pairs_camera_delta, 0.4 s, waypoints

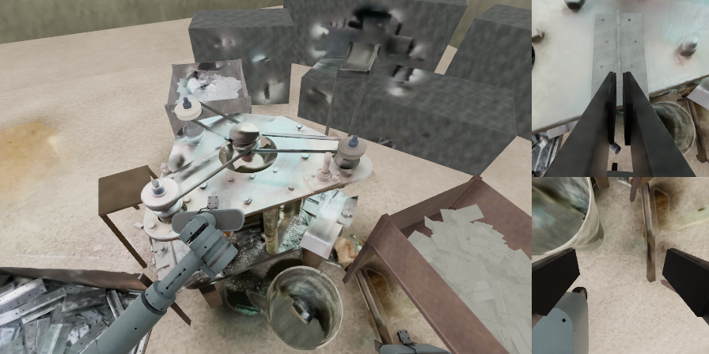R 401 536 805, -1 37 93, 100 -2 2, 88. L -136 113 737, -4 8 100, 100 -5 4, 5. Base. Camera 1512, 0 -66 -75

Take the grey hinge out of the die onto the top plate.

R: position x=+0 y=+0 z=+0 rotation rx=+0.0 ry=+0.0 rz=+0.0 | L: position x=-2 y=-1 z=+2 rotation rx=+0.1 ry=-0.1 rz=+0.4 grip=+14
